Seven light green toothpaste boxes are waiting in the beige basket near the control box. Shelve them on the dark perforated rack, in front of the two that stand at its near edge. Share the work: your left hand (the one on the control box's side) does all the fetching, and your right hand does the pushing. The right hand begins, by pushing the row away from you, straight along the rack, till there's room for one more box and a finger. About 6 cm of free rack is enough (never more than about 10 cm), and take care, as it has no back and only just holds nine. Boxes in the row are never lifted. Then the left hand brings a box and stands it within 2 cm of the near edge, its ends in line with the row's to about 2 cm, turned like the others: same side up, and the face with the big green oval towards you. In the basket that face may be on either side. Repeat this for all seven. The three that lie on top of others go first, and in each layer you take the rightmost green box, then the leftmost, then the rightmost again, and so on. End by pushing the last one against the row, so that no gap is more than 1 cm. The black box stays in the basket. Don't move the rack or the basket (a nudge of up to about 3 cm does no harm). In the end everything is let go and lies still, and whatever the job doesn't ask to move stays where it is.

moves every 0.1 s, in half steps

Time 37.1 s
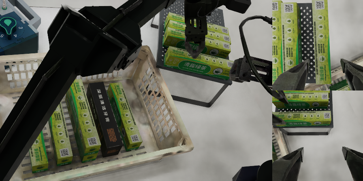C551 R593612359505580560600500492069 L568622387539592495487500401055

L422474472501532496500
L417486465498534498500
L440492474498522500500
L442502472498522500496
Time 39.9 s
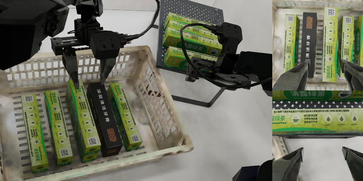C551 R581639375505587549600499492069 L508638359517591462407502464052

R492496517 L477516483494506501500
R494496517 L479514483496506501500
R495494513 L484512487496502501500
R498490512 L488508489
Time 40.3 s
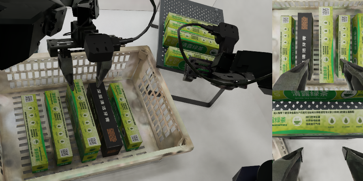C551 R580640376505587548600499492069 L506639358516591461406503467052

R498486510 L490508490495500503500
R498486510 L492508490495500503500
R498486510 L492508490494500501500
R498486510 L494508491494498501500
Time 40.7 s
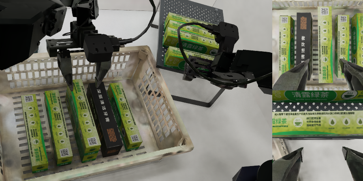C551 R580640376505587549600499492069 L506639357516591461405502467052

R499488506 L493506493
R499492504 L497504493
R500494502 L499504496
L500504498
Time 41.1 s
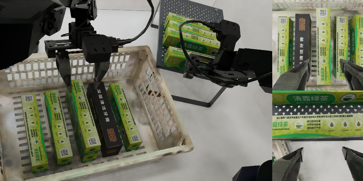C551 R580639377504587550600500492069 L505639357516590460406502467052

hold
hold
hold
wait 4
R501500515 L500530500
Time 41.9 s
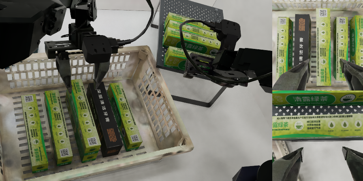C551 R580639377504587550600501491069 L505640356516590459406501467052

R502500529 L502558500
R501502525 L502552498
R502502531 L500550498
R502504541 L500552498
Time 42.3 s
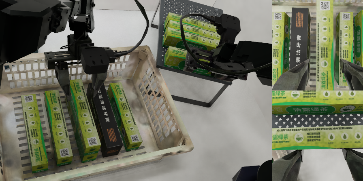C551 R580638383504587550600501491069 L505649357516590459406501466052

R503502554 L500548498
R503500558 L500538498
R503500558 L500524498502500500494
R503502556 L500516498500502500494
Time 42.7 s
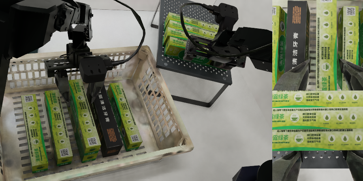C551 R581638392504587550600500491069 L505655357516590459406501466048

R502502551 L500508498500502500494
R502498549 L500506498
R501498533 L500504498500502500460
R499498516 L500502498500502500460
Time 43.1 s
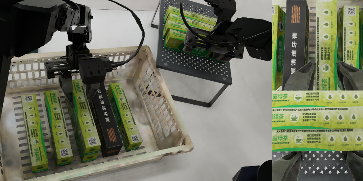C551 R581639399504587549600500491069 L505656356515590459406500465028

R499498506 L500502498500502498471
R497500504 L500502498502502498475
R497498504 L500502498500502500475
R497498504 L500500498500500500475
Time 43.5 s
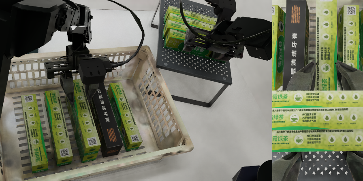C551 R581639399504587549600501491069 L505656356516590459406501466026

R504490489 L500486498
R508480473502498500500 L502474500
R518460442506500499500 L502440500
R525452415507500497500 L502410500
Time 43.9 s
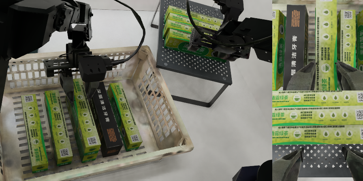C551 R583633395504585552600501491069 L505652355515589457406500466026

R527448397505498497500 L501388506
R529448389505498497500 L502380509
R529456400 L502404509
R527464409502498498500 L502428509
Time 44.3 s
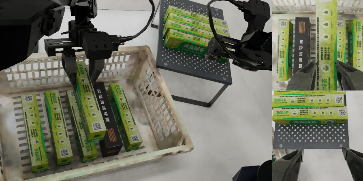C551 R587623381504583556600502491069 L505637355515589457406500466026

R525472419503500496500 L503448507
R521478427 L503462507
R517484438 L503474507
R517490448499500496500 L502482509
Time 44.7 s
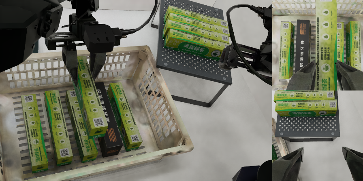C551 R591615368503580559600502491069 L505633355515589457406500466026

R515496456 L502484509
R512500464 L501488506
R509506477 L502494502
R508510479497498495500 L500496502
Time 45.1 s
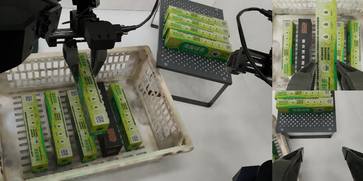C551 R592612364503580560600503491069 L505631356516590459406501466026

R508510479
R506510479
R506508481499498494500
R506508481
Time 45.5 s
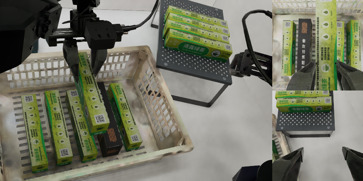C551 R593610361503579561600503492069 L505631356516590459406501466026

R506508481
R505512485497500495500
R504514491497500495500
R503518495495500495500
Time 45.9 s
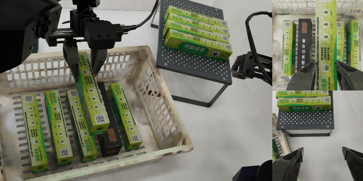C551 R593609360503579561600503492069 L505631356516590459406501466026

R503518495495500495500
R503518495497500495500
R503516496497498493500
R502512498497500495500
